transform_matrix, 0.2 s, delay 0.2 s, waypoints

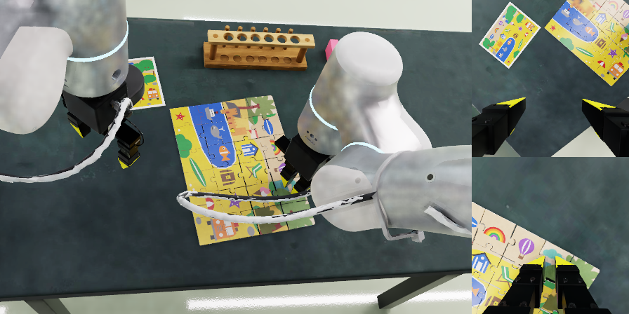R 541 -59 17, -1 0 -100, -79 -62 1, 13. L 551 294 152, 0 0 -100, -65 -76 0, 83. Camera 145 206 850, 48 -16 -86, -7 -99 15
right matrix: 0.619 -0.785 -0.009 0.541 -0.785 -0.619 0.000 -0.059 -0.006 0.007 -1.000 0.017; gripper: 0.013
left matrix: 0.764 -0.645 0.000 0.551 -0.645 -0.764 -0.002 0.294 0.001 0.001 -1.000 0.152; gripper: 0.083

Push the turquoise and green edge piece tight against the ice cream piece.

right matrix: 0.616 -0.788 -0.004 0.538 -0.788 -0.616 0.002 -0.059 -0.004 0.002 -1.000 0.014; gripper: 0.012
left matrix: 0.767 -0.641 0.000 0.552 -0.641 -0.767 -0.001 0.293 0.001 0.000 -1.000 0.152; gripper: 0.085
